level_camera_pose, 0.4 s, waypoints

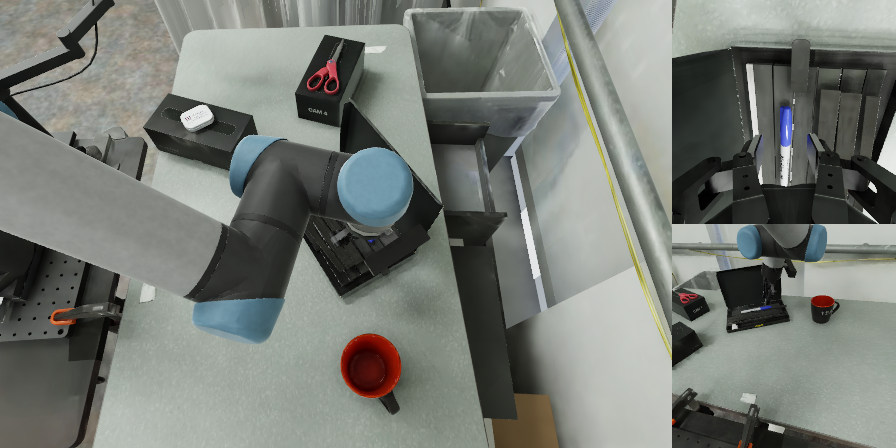R 50 587 295, 4 95 32, -84 20 -50, 40. Camera 659, 0 89 45, 100 1 0
R512647324504595532416520450040

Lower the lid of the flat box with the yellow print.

R516633323524592532419537454040
